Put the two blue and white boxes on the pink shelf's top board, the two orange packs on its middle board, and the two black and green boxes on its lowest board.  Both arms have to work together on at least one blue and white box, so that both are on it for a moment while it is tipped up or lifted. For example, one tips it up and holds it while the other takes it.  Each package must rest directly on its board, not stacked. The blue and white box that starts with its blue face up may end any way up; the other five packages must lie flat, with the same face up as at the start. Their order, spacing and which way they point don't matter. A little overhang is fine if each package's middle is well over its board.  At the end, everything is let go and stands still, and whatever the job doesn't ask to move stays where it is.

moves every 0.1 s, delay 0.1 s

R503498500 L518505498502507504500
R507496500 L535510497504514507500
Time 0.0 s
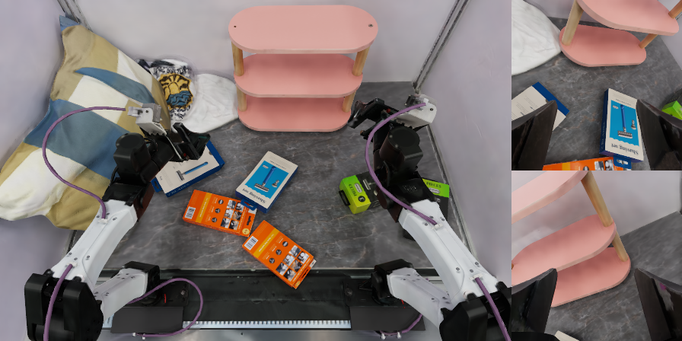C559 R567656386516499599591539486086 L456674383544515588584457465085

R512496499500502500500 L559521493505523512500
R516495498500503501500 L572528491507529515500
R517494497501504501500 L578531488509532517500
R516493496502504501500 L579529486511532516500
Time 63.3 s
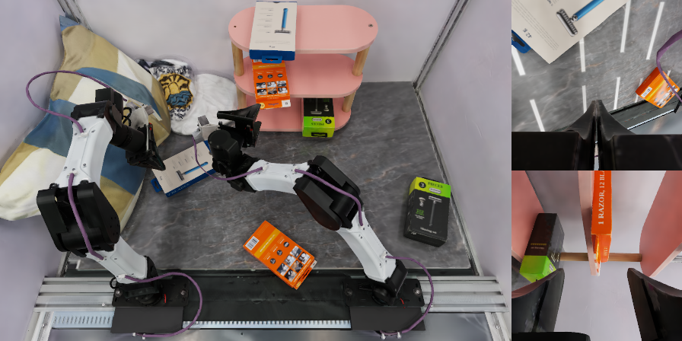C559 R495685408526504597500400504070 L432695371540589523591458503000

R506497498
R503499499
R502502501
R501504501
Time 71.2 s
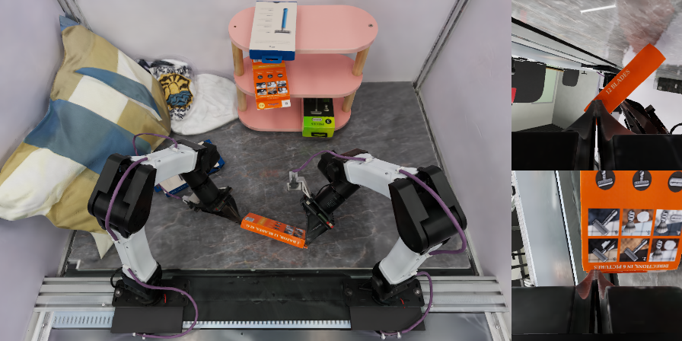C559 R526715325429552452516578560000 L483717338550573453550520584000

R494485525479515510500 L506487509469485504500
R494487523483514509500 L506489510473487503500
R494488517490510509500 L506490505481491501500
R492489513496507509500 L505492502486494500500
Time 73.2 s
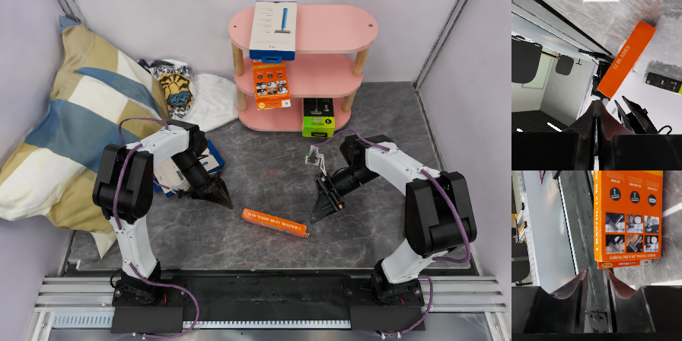C559 R529703335417549471520572566021 L477709346548571449549527583000

R491488501529505497534 L474486494527531506500
R493491503530506498520 L474486495527531506500
R495495504530506498524 L475485498528531506500
R496498504531506498512 L475483500529531506500
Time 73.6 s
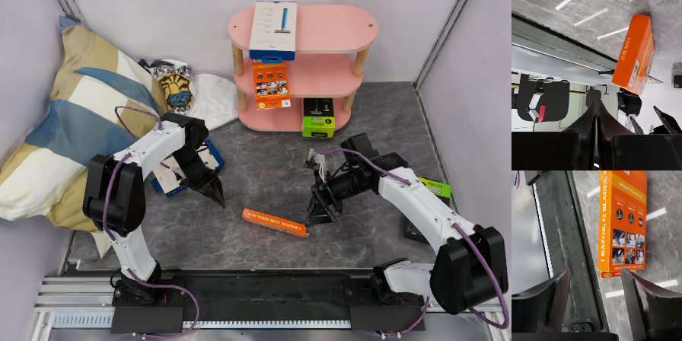C559 R526697334418556491522546586059 L473704345536585461568505573000

R496501505532506498509 L477483502530531506500
R497505505532507498500 L478483504531530506500
R498511500528505499500 L482484504528526506500
R498515496523503499500 L485485504526522505500
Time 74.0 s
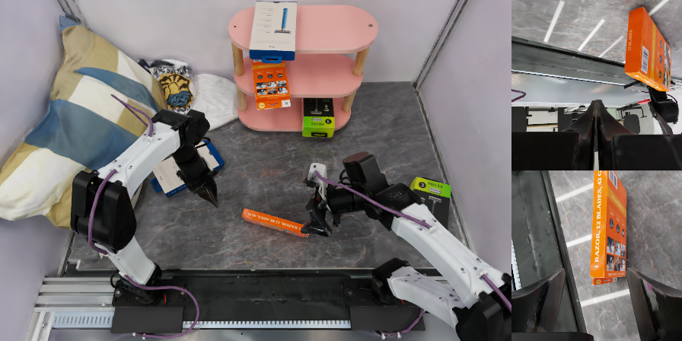C559 R524698332418556512525517595069 L469699344527594477585488552000

R499512500515503499500 L488491504518515505500
R500507504508503499500 L489496505511510505500
R501502508504503500500 L490501505506505505500
R501503506 L491504505503504505500
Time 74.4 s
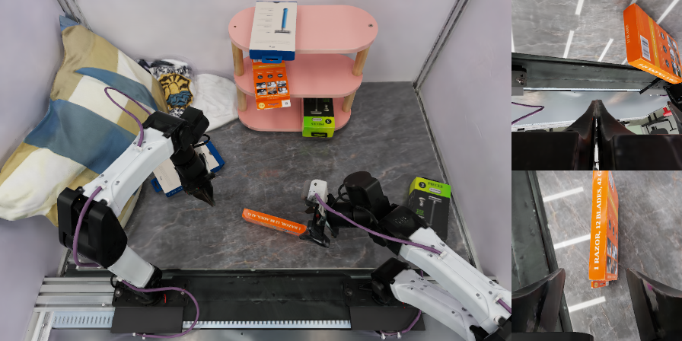C559 R524700331418553521526501597069 L467695343525596489591481538000

R501503503 L492503505503503505500
R502504502 L492503504502503505500
R502504501 L493503504502502505500
R501503500 L495502503501501503500
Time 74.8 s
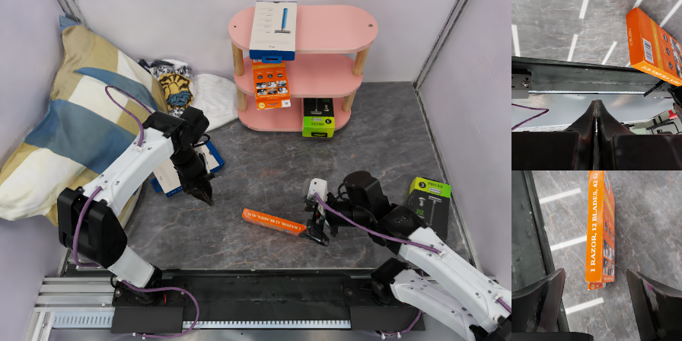C559 R524700331418553522526500596069 L466696344522597490592482535000

R501502500 L497501502
hold
hold
hold
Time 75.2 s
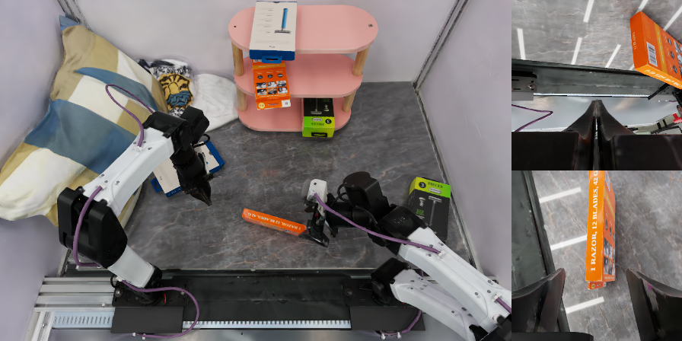C559 R524701331418553522526500596069 L465696344520598491593484534000

hold
hold
hold
R497509505502502501500
R495519510504505503500
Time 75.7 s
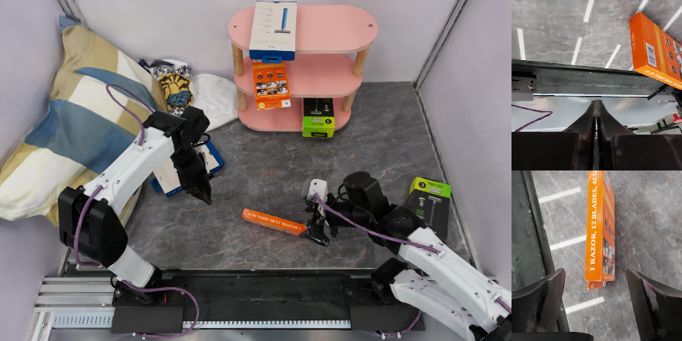C559 R524701331418553523527500596069 L465696345520598491593484534000

R493531509504504503495
R492535507503503503495
R490528504503501502484
R490523503502500502487
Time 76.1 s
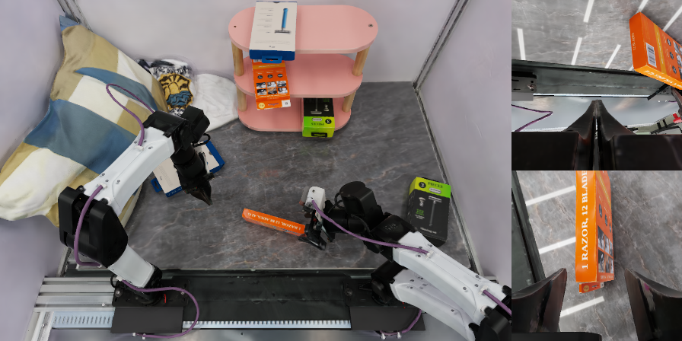C559 R524713333420554526531500595063 L465696345520598491593484534000

R492511503502499502474
R493503502502499502482
R494497501502499502471
R495497500501499502482
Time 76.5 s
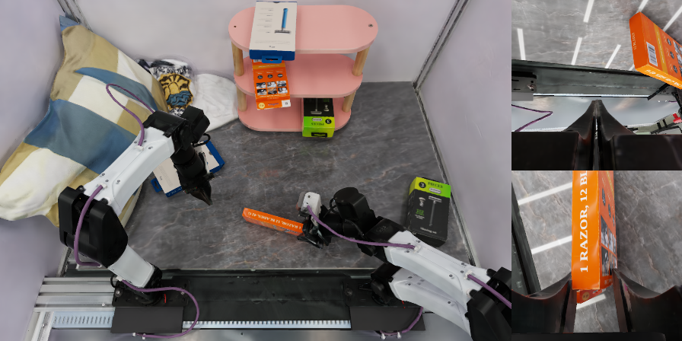C559 R523720333420555525531501595034 L465696345520598491593484534000

R496498498501499501478
R496500497500499501487
R497501497500499501488
R497502496499499500489
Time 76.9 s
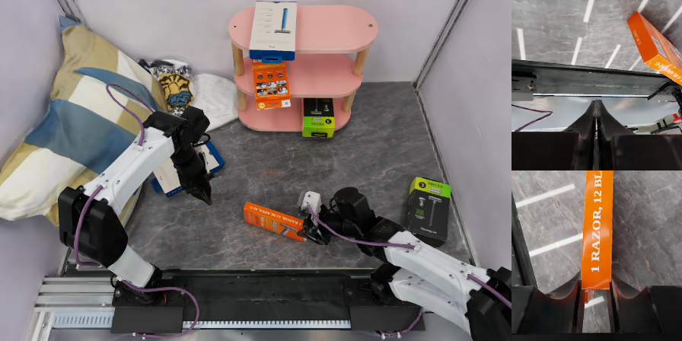C559 R523719334420554526531500595021 L465696345520598491593484534000

R498501495498499499488
R499501493497499499490
R501493494497499497490
R504485494497500496490
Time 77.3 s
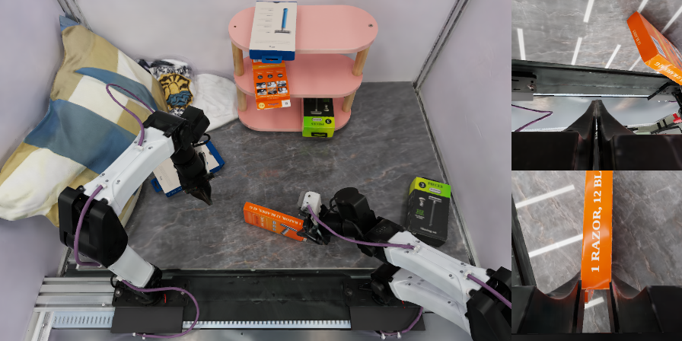C559 R523719334420554527531500595021 L465696345520598491593484534000

R509467499506502495490
R512450505517504494490
R517432516528506494490
R521422523534506493490
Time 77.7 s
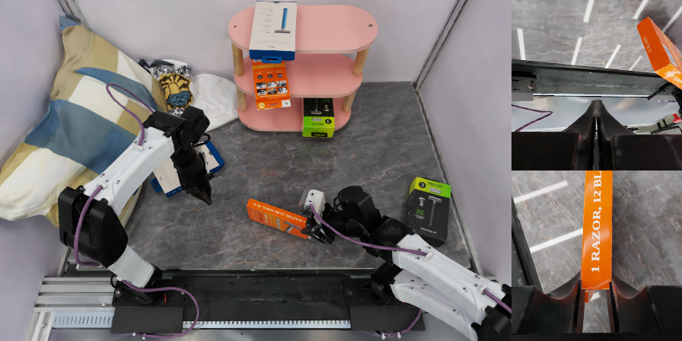C559 R526712334423554533534493594021 L465696345520598491593484534000

R528422532535509490490
R532425537536511487490
R534429544535513484490
R536429550536515483490
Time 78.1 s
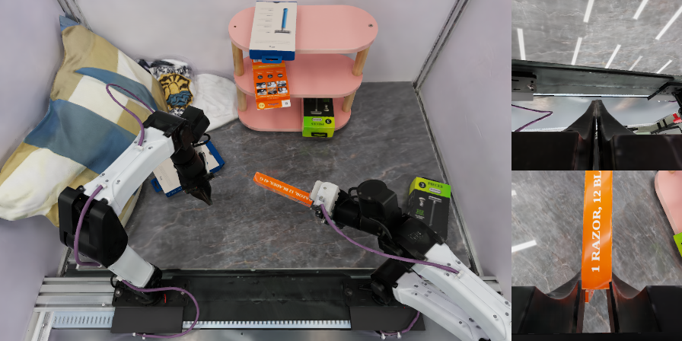C559 R532690342428544554539461583021 L465696345520598491593484534000

R535428556536516482490
R534428561536517481490
R530429567536518480490
R528427571536519479490
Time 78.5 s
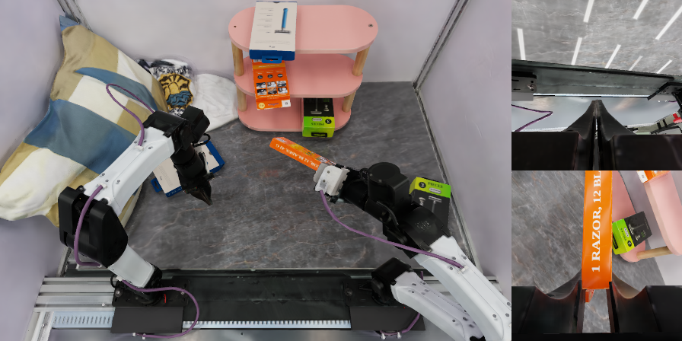C559 R542676357446538575540433562021 L465696345520598491593484534000

R524429575536520478490
R522431577536520478490
R518436579535521478490
R516440579533521478490
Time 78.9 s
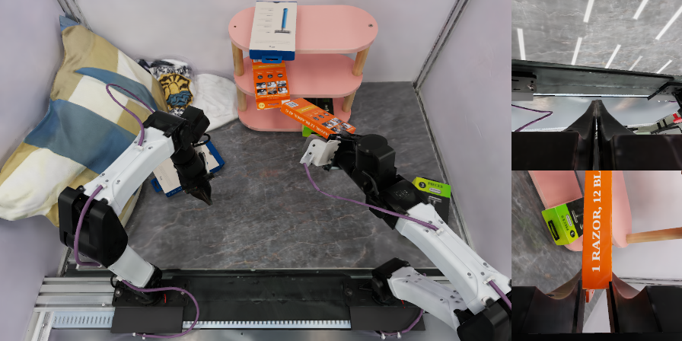C559 R547670379468531589527413541021 L465696345520598491593484534000

R511444577532521479490
R509447577531521480490
R504458569526519483490
R501467562521516485490
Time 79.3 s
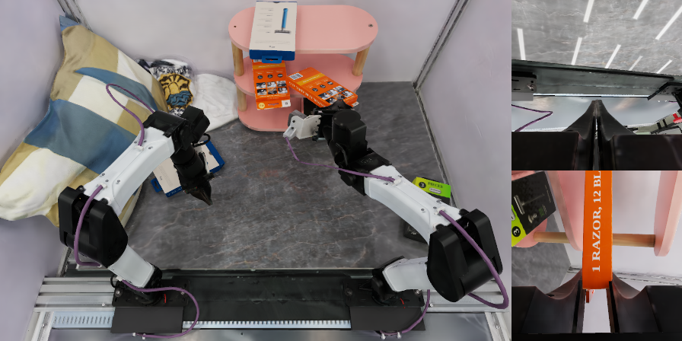C559 R548670404489522597508403523021 L465696345520598491593484534000

R502464539518512492490
R504459520516508497490
R506456505515505501490
R505456502514504503490
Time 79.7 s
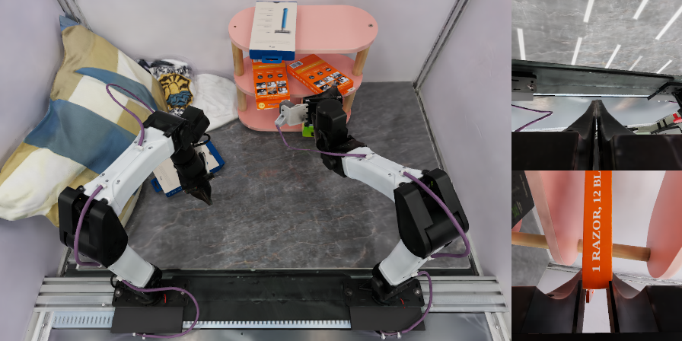C559 R547672416499516599496401516021 L465696345520598491593484534000

R503460501512503503490
R503463501510503504490
R502467501509502504490
R501476500507501503490
